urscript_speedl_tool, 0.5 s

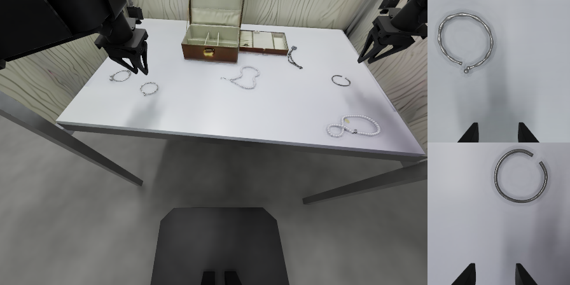R 456 244 430, 1 99 14, 100 0 -9, 27. L -209 248 383, 2 99 13, 99 0 -17, 28. Base. Camera 361, 0 86 50, 100 0 0

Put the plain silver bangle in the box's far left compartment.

speedl(in_tool([0.000, 0.000, 0.000, 0.00, 0.00, 0.00]), a=5) # right
rq_move(183) # right
speedl(in_tool([0.000, 0.000, 0.000, 0.00, 0.00, 0.00]), a=5) # left
rq_move(183) # left
set_base([0.050, -0.007, 0.018])
